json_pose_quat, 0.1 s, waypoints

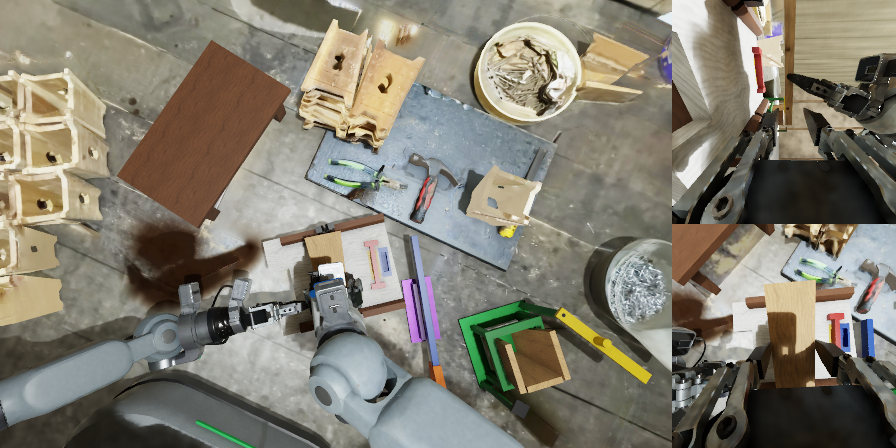R 390 -44 203, 30 22 -93, 58 -81 0, 60. L 323 -22 199, 59 -81 0, 0 0 100, 35. Camera 423 -39 1003, 8 4 -100, 41 -91 0
{"right": {"position": [0.390, -0.044, 0.203], "rotation": [0.059, -0.935, -0.300, -0.180], "gripper": 0.060}, "left": {"position": [0.323, -0.022, 0.199], "rotation": [0.672, 0.672, 0.220, 0.221], "gripper": 0.035}}

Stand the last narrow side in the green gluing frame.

{"right": {"position": [0.390, -0.044, 0.205], "rotation": [0.059, -0.935, -0.300, -0.181], "gripper": 0.019}, "left": {"position": [0.324, -0.024, 0.199], "rotation": [0.673, 0.673, 0.214, 0.222], "gripper": 0.036}}
